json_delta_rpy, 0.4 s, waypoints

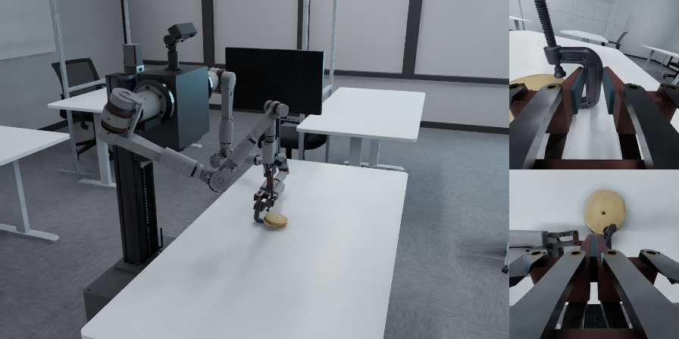R 394 11 148, 1 0 -100, 1 -100 0, 0. L 355 -8 63, -2 -99 -12, -98 0 19, 21. Camera 954 -1671 865, -33 88 -34, 94 35 0

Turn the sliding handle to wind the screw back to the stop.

{"right": {"position": {"x": -5.4, "y": -4.0, "z": 0.7}, "rotation": {"roll": -0.4, "pitch": 0.2, "yaw": -0.2}}, "left": {"grip": 0.00}}
